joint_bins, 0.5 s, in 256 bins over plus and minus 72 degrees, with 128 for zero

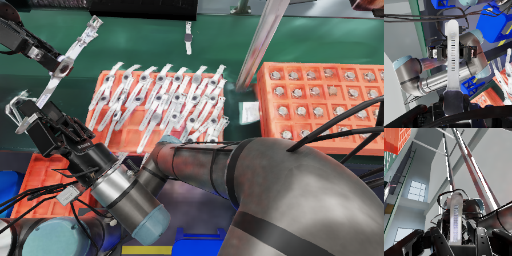R joints 151 -61 116 -259 -104 68, 246 277 394, 65 66 38, -46 -6 88, 48. L joints 92 -88 85 -28 -141 87, 313 240 429, -50 -80 -33, 48 6 -88, 35. Camera 75 -5 710, 39 1 -92, 1 -100 -1

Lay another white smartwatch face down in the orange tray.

128 128 128 128 128 128 24 128 128 128 128 128 128 0
